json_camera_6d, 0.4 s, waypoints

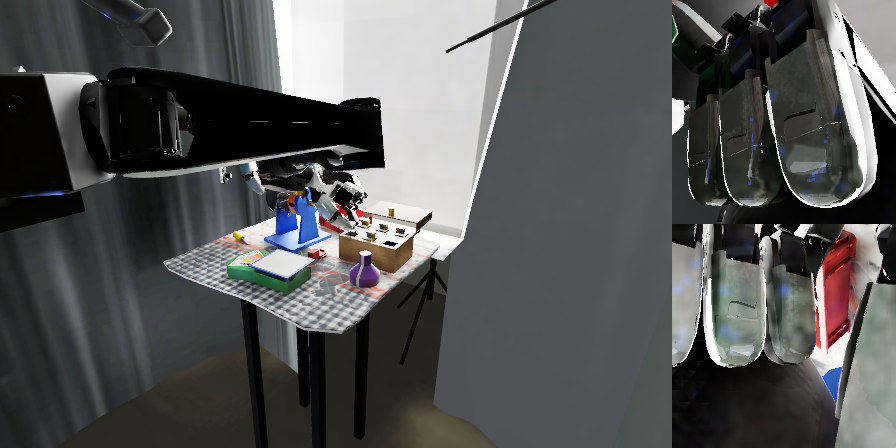R 36 3 904, 2 89 45, -55 39 -74, 14, tips 52 93 64, 58 55 70, 21 78 1, 33 77 -15, 45 76 -30. L -183 -88 1010, 48 76 -43, 70 -5 71, 13, tips 28 -99 67, 31 -62 74, 12 -85 1, 27 -83 -11, 43 -81 -24. Camera 416, 0 -93 -37
{"right": {"position": [0.036, 0.003, 0.904], "rotation": [0.837, 0.235, -0.494, -0.547, 0.386, -0.743], "gripper": 0.014, "thumb": [0.052, 0.093, 0.064], "index": [0.058, 0.055, 0.070], "middle": [0.021, 0.078, 0.001], "ring": [0.033, 0.077, -0.015], "little": [0.045, 0.076, -0.030]}, "left": {"position": [-0.183, -0.088, 1.010], "rotation": [-0.520, 0.643, 0.563, 0.704, -0.052, 0.709], "gripper": 0.013, "thumb": [0.028, -0.099, 0.067], "index": [0.031, -0.062, 0.074], "middle": [0.012, -0.085, 0.001], "ring": [0.027, -0.083, -0.011], "little": [0.043, -0.081, -0.024]}}

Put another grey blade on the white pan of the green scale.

{"right": {"position": [0.027, -0.047, 0.876], "rotation": [0.893, 0.321, -0.315, -0.430, 0.404, -0.808], "gripper": 0.000, "thumb": [0.052, 0.093, 0.064], "index": [0.058, 0.055, 0.070], "middle": [0.021, 0.078, 0.001], "ring": [0.033, 0.077, -0.015], "little": [0.045, 0.076, -0.030]}, "left": {"position": [-0.181, -0.088, 1.008], "rotation": [-0.522, 0.637, 0.567, 0.696, -0.066, 0.715], "gripper": 0.000, "thumb": [0.028, -0.100, 0.068], "index": [0.031, -0.062, 0.074], "middle": [0.012, -0.085, 0.001], "ring": [0.027, -0.083, -0.011], "little": [0.043, -0.081, -0.024]}}
